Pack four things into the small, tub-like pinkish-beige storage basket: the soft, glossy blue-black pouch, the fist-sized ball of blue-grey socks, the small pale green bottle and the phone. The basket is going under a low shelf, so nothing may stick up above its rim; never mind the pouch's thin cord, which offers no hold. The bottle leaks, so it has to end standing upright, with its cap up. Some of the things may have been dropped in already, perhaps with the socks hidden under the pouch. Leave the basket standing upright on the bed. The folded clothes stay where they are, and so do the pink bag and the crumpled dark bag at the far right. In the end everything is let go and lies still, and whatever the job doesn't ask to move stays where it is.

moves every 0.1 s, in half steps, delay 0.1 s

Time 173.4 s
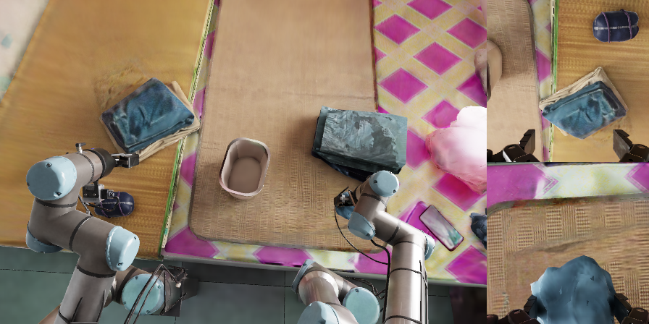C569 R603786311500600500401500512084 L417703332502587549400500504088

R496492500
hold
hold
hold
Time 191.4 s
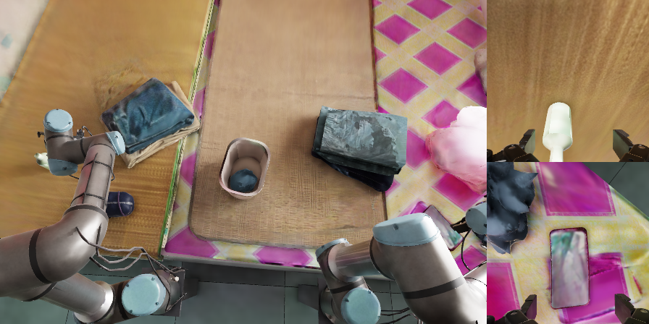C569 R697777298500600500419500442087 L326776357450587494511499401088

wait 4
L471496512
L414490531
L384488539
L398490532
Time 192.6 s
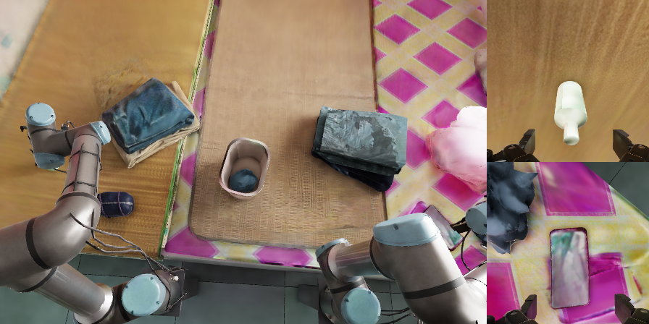C569 R697777298500600500419500442087 L311774362450586494511500401088

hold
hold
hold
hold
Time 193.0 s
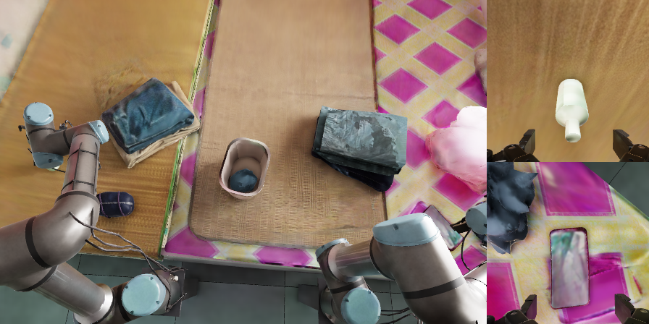C569 R697777298500600500419500442087 L310774362450587494511500401088

hold
L486518499
L456552495
L439568491
L447562491
L462544494
L478524497
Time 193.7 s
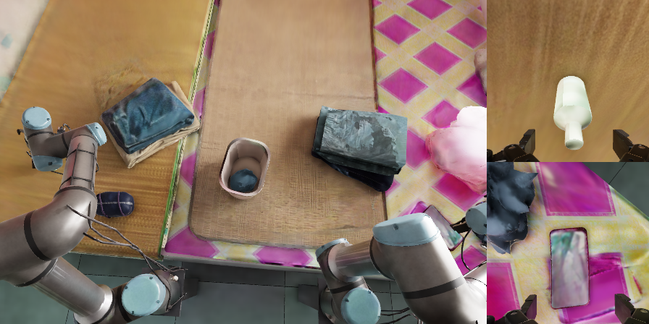C569 R697777298500600500419500442087 L305781361450587494511500401088

L488512499
L494506500
hold
hold
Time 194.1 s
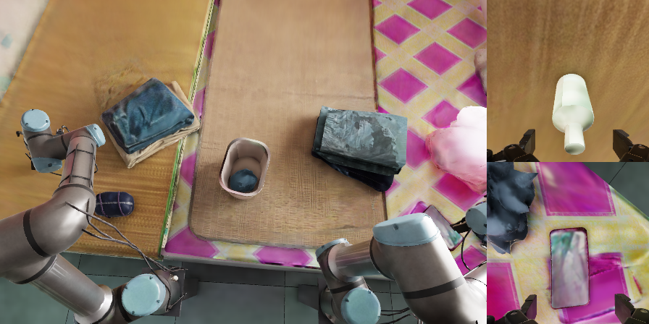C569 R697777298500600500419500442087 L303783361450587494511500401088

hold
hold
hold
L502498500500500500460
L502498500500500500460
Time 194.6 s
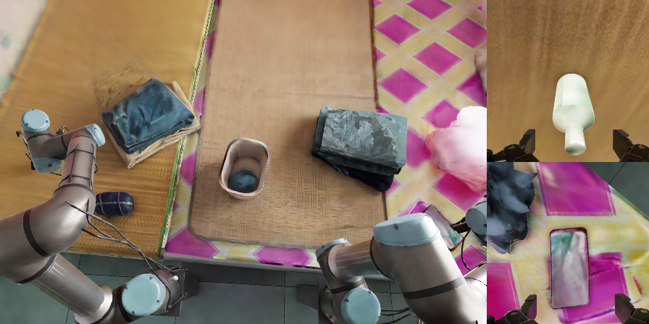C569 R697777298500600500419500442087 L303783361450587494511500401088

L502498500500500500460
L502498500
L500498500500500500460
L500498500500500500460
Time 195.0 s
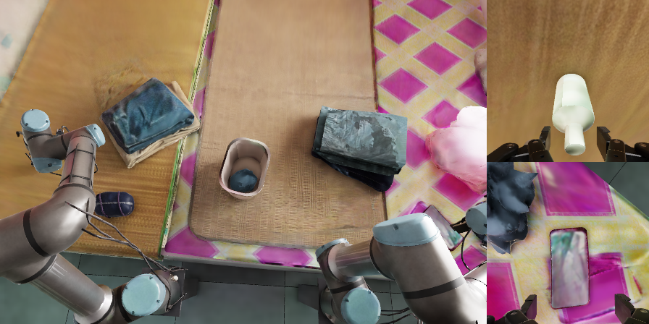C569 R697777298500600500419500442087 L303783361450587494511499401052

L500498500500500500460
L500498500500500500460
L500500500500500500466
L500502500500500500476
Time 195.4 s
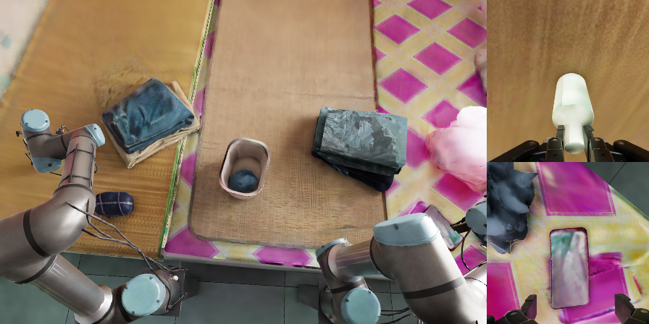C569 R697777298500600500419500442087 L303783361450587494511500401024

L500502500500500500476
L500502500500500500477
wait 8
L514472501
L546406505
L580342503
L586318501
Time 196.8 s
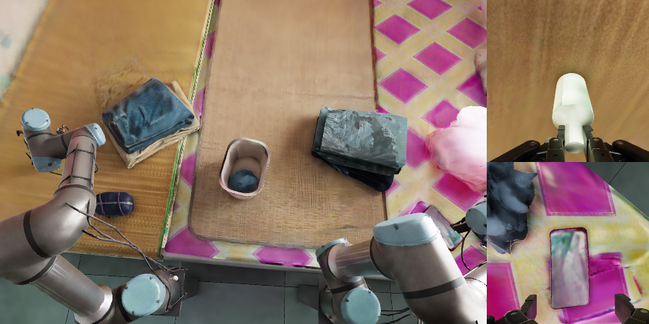C569 R697777298500600500419500442087 L305780361451587493511499401023

L570350498
L548396495
L526440497
L512466499
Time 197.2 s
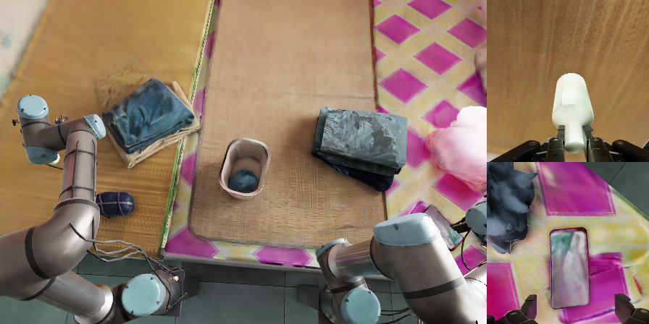C569 R697777298500600500419500442087 L313763361451587494511499401023

L504480500
L502486500
L500490500
L500494500
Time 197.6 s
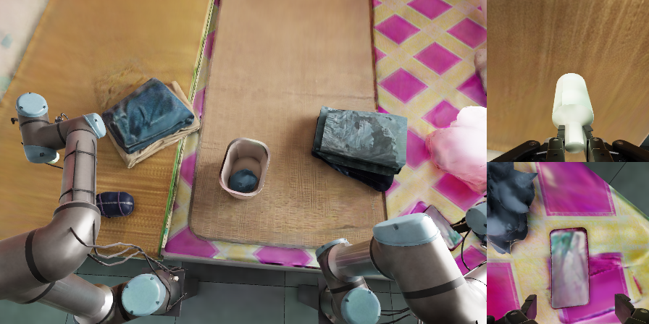C569 R697777298500600500419500442087 L315760361451587494511499401023

hold
hold
hold
hold
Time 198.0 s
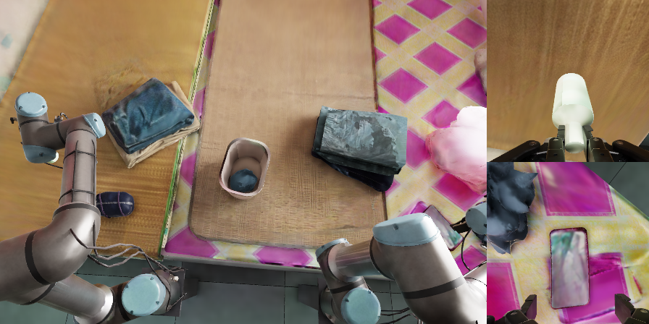C569 R697777298500600500419500442087 L315759361450587494511500401023

hold
L508502508
L534498526500508500490
L577492556500518500490
L631486587500530500490
L691478615500544500490
L750472634500554500490
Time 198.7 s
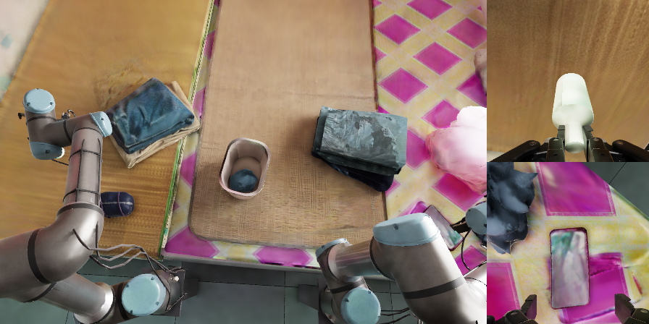C569 R697777298500600500419500442087 L322758367450586498505500400023

L708478606500546500490
L751474608498554500490
L689482573498540500490
L743478578498550500490
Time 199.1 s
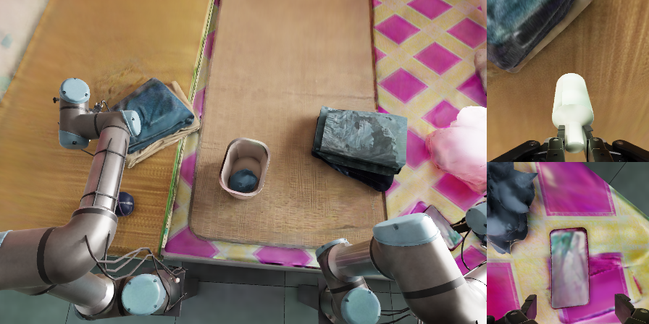C569 R697777298500600500419500442087 L346755380450586507487500401023

L799472577498560500490
L752478560500552498490
L805472549500562498490
L728480529500546498490
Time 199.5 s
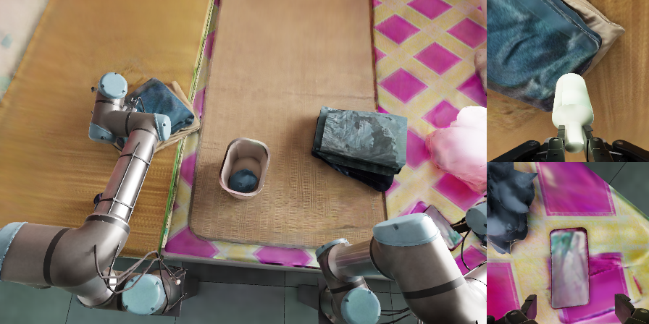C569 R697777298500600500419500442087 L380752391453586518463500407023

L781476516500556500490
L713482506498544500490
L770478488498556500490
L708484486498542500490
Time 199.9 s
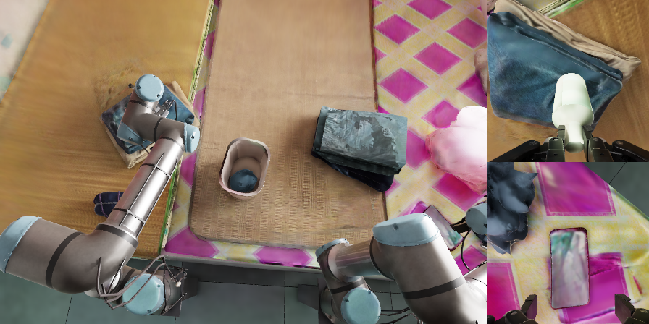C569 R697777298500600500419500442087 L410749395458587528444500417023

L760478465500554500490
L698484467500542500490
L745480444500552500490
L774478420500560500490
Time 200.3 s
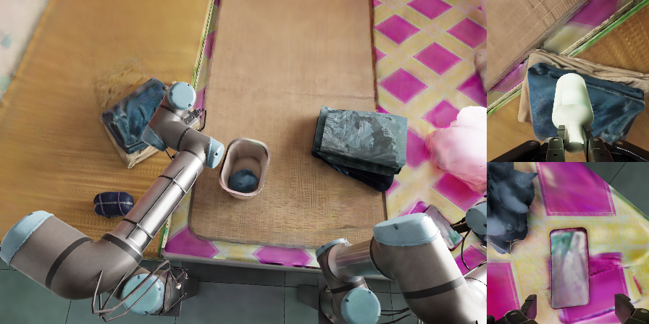C569 R697777298500600500419500442087 L438746392465587536429500430023

L724482429498550500490
L741480408498554500490
L736480392498556500490
L683486411500544500490
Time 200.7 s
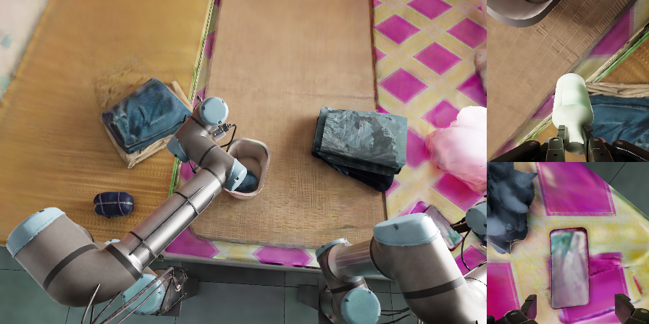C569 R697777298500600500419500442087 L468744384474587543415500447023

L679486402500544500490
L661488403500542502490
L643488406500538502490
L612492421500530502490
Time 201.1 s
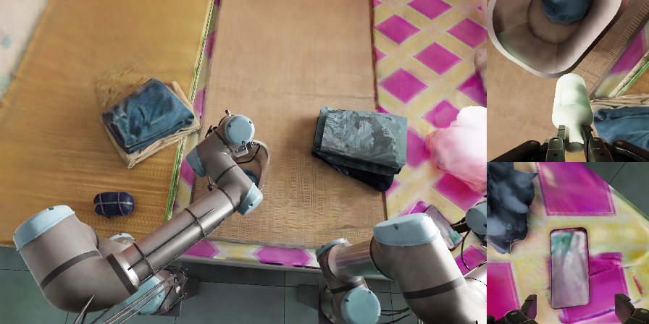C569 R697777298500600500419500442087 L491742372482587547407500464023

L573494446500520500490
L542498466500512500490
L521500483498506500490
L510500491
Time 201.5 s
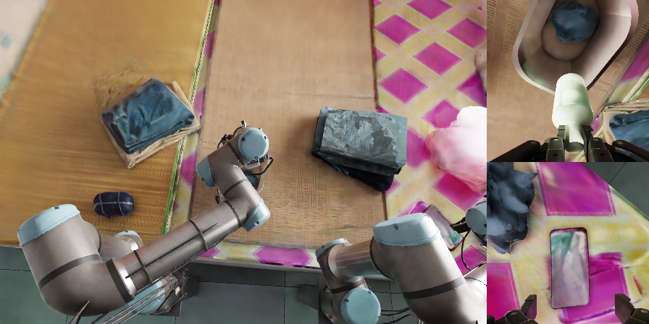C569 R697777298500600500419500442087 L501741365487586549404500474023

L504502496
hold
hold
hold
